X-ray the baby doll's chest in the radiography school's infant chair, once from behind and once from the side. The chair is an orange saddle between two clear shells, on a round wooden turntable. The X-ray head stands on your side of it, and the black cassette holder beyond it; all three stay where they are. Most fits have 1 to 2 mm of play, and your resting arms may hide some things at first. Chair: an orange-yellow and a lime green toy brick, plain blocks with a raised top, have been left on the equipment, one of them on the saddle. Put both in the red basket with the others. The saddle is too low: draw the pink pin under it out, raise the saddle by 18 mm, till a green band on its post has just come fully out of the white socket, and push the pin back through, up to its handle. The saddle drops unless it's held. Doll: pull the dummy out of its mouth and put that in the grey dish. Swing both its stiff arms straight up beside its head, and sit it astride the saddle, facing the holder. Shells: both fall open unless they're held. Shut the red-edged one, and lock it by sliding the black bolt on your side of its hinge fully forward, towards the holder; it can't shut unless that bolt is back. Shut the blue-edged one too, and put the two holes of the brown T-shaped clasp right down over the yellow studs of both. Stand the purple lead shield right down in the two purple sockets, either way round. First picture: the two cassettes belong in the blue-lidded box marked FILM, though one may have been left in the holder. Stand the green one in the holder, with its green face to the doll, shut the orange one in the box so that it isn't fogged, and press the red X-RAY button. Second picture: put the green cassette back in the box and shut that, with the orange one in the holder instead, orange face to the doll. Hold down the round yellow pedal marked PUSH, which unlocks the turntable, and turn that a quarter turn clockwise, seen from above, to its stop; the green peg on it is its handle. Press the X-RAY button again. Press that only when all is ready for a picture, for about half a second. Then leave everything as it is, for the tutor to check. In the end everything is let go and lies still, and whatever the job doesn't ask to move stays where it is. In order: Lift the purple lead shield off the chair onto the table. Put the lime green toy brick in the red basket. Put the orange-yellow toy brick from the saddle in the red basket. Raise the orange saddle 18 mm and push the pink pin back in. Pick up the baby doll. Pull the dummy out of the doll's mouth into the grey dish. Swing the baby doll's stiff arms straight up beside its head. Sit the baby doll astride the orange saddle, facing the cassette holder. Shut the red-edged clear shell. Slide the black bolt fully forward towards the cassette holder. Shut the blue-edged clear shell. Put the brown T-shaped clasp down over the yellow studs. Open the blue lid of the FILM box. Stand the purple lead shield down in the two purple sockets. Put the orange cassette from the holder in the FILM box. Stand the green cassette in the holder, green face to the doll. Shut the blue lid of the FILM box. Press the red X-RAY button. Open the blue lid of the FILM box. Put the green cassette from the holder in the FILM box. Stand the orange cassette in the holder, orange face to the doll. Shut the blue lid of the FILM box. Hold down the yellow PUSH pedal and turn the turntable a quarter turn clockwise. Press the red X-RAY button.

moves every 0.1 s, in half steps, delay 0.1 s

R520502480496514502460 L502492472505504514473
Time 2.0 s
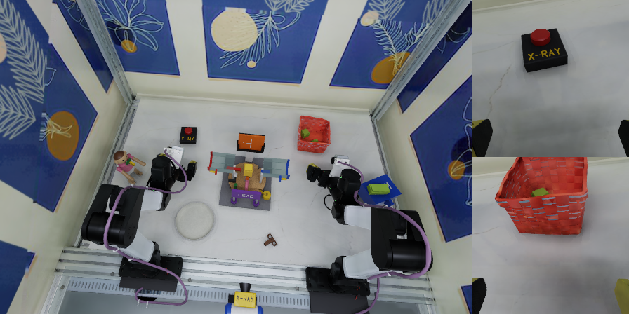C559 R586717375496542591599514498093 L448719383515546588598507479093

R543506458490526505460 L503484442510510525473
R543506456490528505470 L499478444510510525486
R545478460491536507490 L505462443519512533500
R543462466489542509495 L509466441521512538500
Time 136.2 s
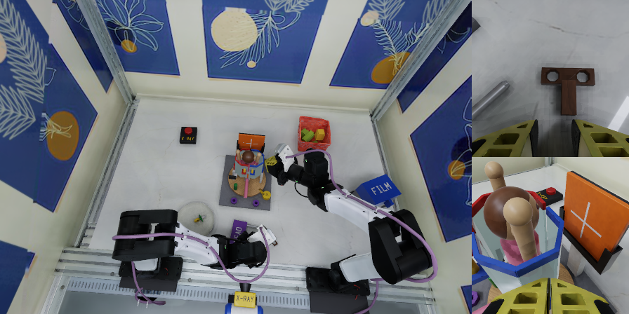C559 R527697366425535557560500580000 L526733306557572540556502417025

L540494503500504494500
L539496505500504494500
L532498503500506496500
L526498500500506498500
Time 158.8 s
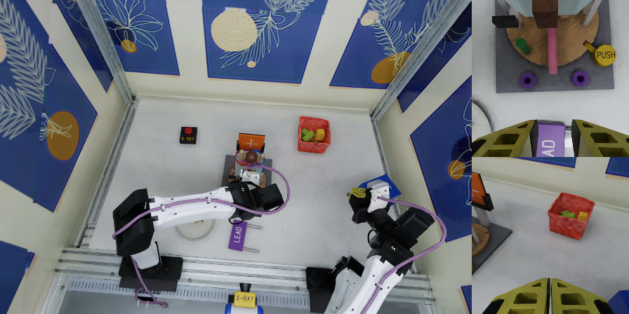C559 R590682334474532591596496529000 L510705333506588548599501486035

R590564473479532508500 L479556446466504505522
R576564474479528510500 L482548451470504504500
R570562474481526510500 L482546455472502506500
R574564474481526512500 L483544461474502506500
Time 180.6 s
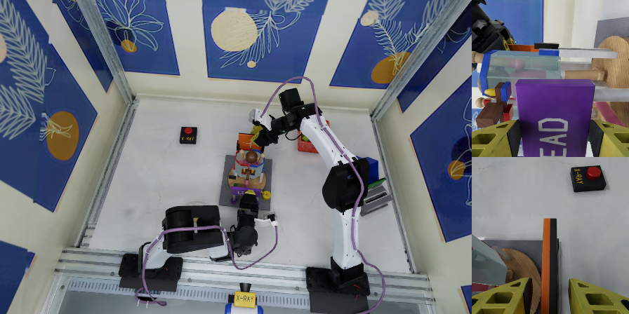C559 R515695389424565508511500599025 L516710343517504598503600495050

L508520501499502508490
L508522501499502508490
L508520501498502506490
L508518501498502506490
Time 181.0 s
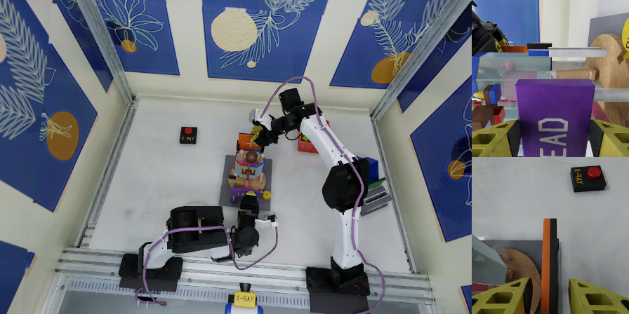C559 R515695389424565508511500599025 L516713343516505599501600495050

L508516501498502506490
L506512502
L506512500
L506512500
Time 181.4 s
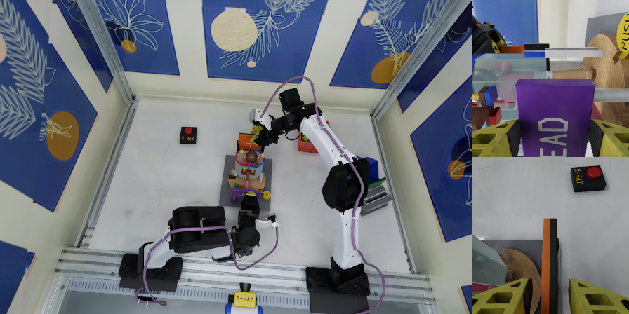C559 R515695389424565508511500599025 L516714343516505599500600495050

L506512500
L506512500
L506512500
L506512500
L506512500
R498500500500500502475 L506512500
R498500500500500502475 L506512500
R498500500500500502491 L506512500
R498500500500500502492 L506512500
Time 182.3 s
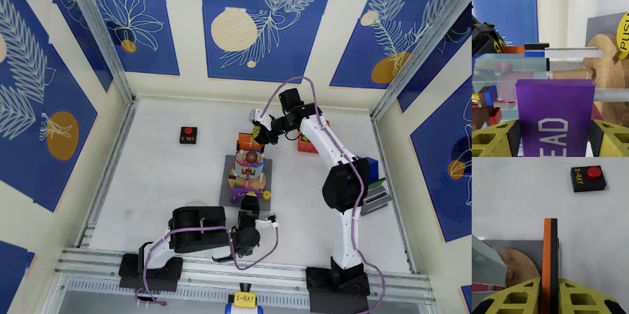C559 R515694389424565508511500599010 L516714343516505599500600495050

R498500500500500500492 L506512500
L506512500
L506512500
R500494500502500502491 L506512500
R500488498 L506512500
R500486498 L506512500
R500480496504500502491 L506512500
R502474496506500502491 L506512500
R502472496506500503491 L506512500
R502466494508500503491 L506512500
R502460494510500503491 L506512500
R501458492510500503491 L506512500
R503452492510500503491 L506512500
R503446492512500505491 L506512500
R503442492512500505491 L506512500
R503436490514500505491 L506512500
R503432488514500505491 L506510500
R503430488516500505491 L506512500
R503430488516500505491 L506512500
R503432488514500505491 L506510500
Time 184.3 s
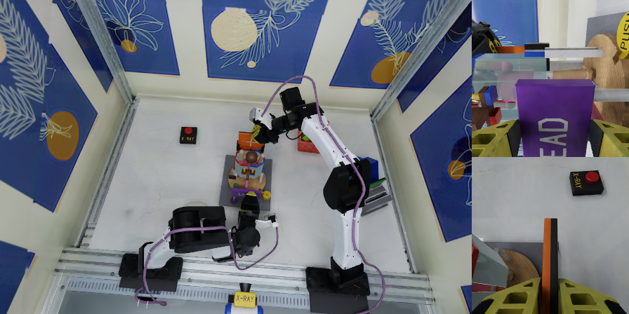C559 R515692389424564509511499599010 L516714343516505599500600495050

R505438490514500505491 L506510500
R505438490514500505491 L506510500
R505434488514500505491 L506510500
R503432488516500505491 L506512500
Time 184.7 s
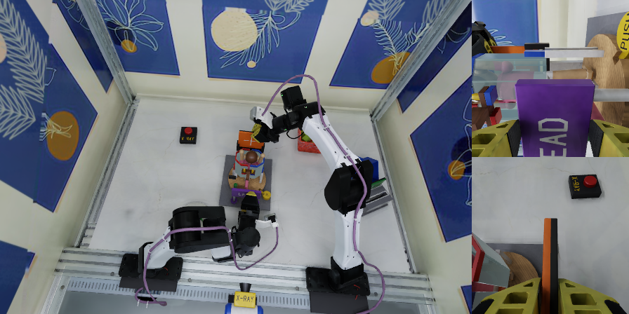C559 R515690388423564510511497599010 L516714343516505599500600495050

R503436488514500505491 L506512500
R503442490514500505491 L506512500
R503448490512500503491 L506510500
R503452490512500503491 L506512500
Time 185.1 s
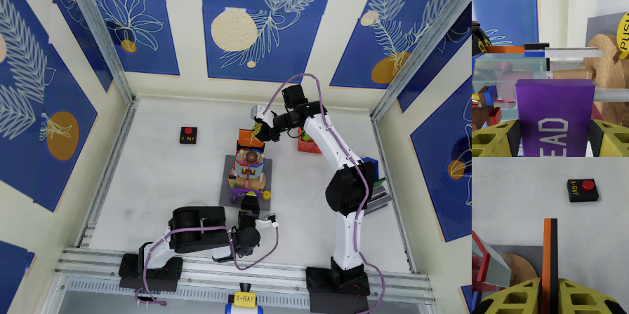C559 R515688388423563511511495599010 L516714343516505599500600495050

R503452492512500503491 L506512500
R503456494510500503491 L506510500
R502470496508500503491 L506510500
R500490500 L506512500
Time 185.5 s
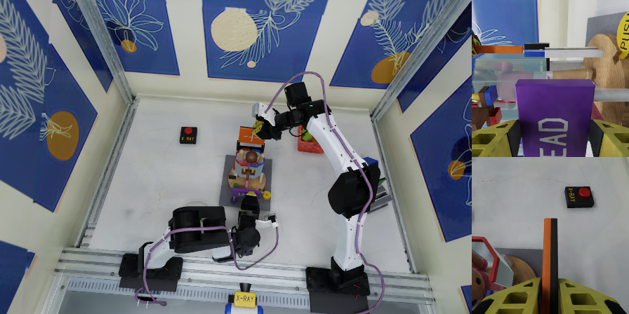C559 R515683387422561514511492599010 L516714343516505599500600495050

R500504502 L506512500
R500510502 L506512500
R500510500 L506510500
R498508500 L506510500
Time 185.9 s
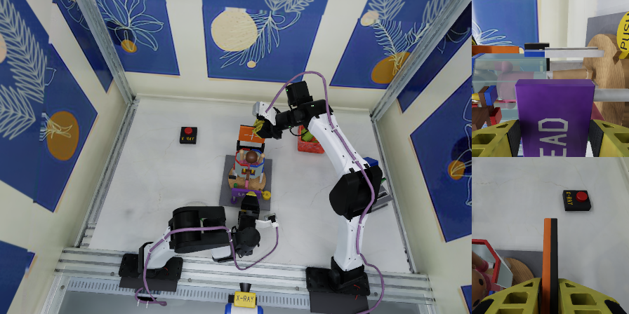C559 R515681387422561515511490599010 L516714343516505599500600495050

R498506500 L506510500
L506512500
L506512500
R520480502498514500491 L506512500
R538458503498526502491 L506510500
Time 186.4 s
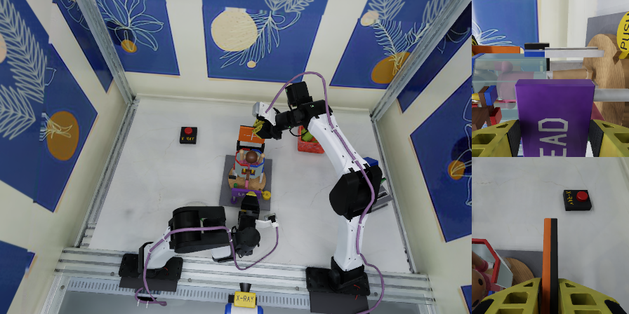C559 R515681387422560515511490599010 L516714343516505599500600495050

R546442502500532504491 L506512500
R566430499504542506491 L504508500498504504514
R578434496506552505491 L502506500498502502514
R587456489504558506491 L500502500500502502512
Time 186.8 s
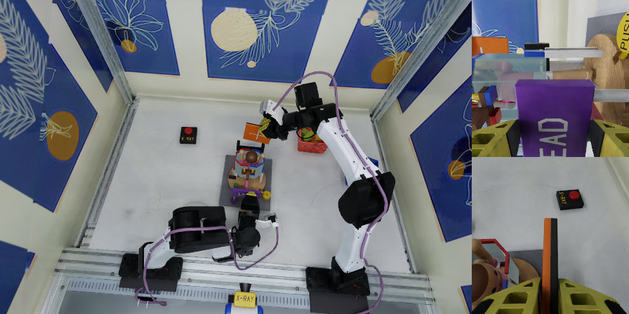C559 R521675384422558523523493597010 L517714343516505599500600495056

R588466493506560505491 L496496500
R588476499506562505491 L493496483500498502500
R590482501508564505491 L487496465
R593484502508566505491 L486496451
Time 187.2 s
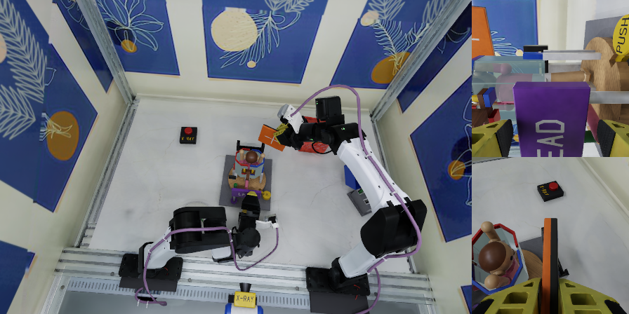C559 R532672378427557539544494590010 L517714343517505598500600495062

R594484500508566505491 L476498450500494504500
R597478504510566505491 L487498465496500496500
R599478504511568507491 L506494477491506487500
R601480504511568507491 L522482494484514477500
